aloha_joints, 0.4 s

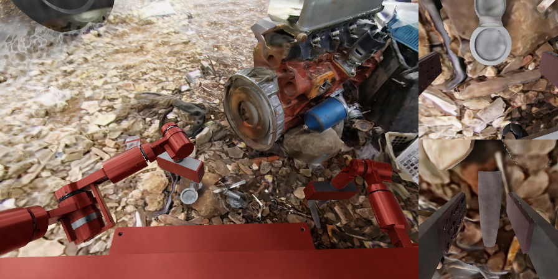R joints 119 -72 -89 -54 16 86 -11, 418 -445 40, -1 2 -100, 0 -100 -2, 39. L joints -124 -107 148 -59 -23 91 -32, 467 97 167, -3 -3 -100, -43 -90 4, 93. Torso joints 108. Base. Camera 114 -1 883, 62 0 -78, -2 -100 -2
[-2.170, -1.861, 2.587, -1.034, -0.408, 1.586, -0.562, 0.99, 2.078, -1.262, -1.559, -0.950, 0.285, 1.498, -0.189, 0.42, 0.108, 0.000, 0.000, 0.000]

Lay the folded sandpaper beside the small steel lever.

[-2.170, -1.861, 2.587, -1.034, -0.408, 1.586, -0.562, 1.00, 2.080, -1.266, -1.561, -0.911, 0.285, 1.462, -0.196, 0.42, 0.108, 0.000, 0.000, 0.001]
